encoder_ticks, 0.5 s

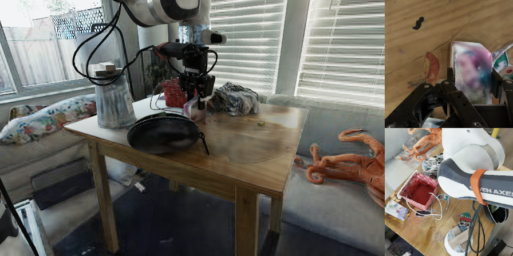R joints 6 1 -3 -125 -1 126 6, 536 21 45, 0 -1 -100, 6 100 -1, 46. Camera 97 -441 231, 62 68 -38, 73 -68 -2
2115,2062,2009,628,2039,3485,2119,46

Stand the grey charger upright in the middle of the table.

2115,2060,2009,626,2039,3485,2119,64
